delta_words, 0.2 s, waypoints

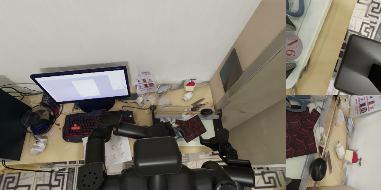R 361 1014 247, -24 60 76, 95 -2 31, 107. L 121 1130 228, 0 100 -1, -93 0 -37, 58. Camera 1166, -2 90 44, 100 2 0

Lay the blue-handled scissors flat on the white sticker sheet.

L up 11 tipaway 0 close 2
